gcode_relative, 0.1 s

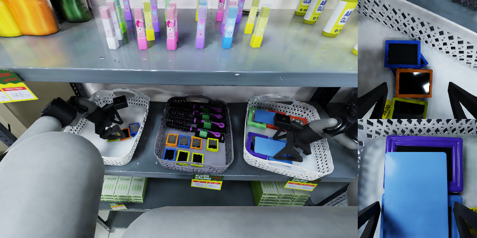R 426 -280 34, 17 47 -86, 94 -33 0, 86. L 501 280 46, 17 -50 -85, -94 -33 0, 71. Base. Camera 64 62 547, 70 0 -72, 0 -100 0

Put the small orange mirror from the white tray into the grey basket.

T1 G91 G1 X0.0 Y0.0 Z0.0 A0.0 B0.0 C0.0 S87.5
T2 G91 G1 X0.3 Y0.7 Z-3.4 A0.4 B-0.2 C-0.6 S72.8
